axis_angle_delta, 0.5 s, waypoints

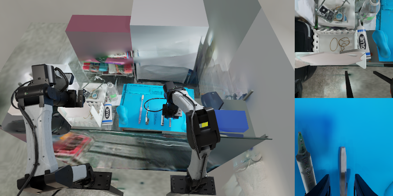R 338 -149 34, 0 0 -100, -5 -100 0, 29. L 272 295 309, 48 1 -88, 2 -100 1, 98. Camera -99 -42 938, 53 3 -85, 4 -100 -1

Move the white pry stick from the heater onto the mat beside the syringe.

right position: -1.3 -2.3 10.2; rotation: 0.03 -1.00 0.09 8.6; gripper: 6.9
left position: 0.1 0.0 0.1; rotation: -0.40 0.91 -0.08 0.3; gripper: 9.8
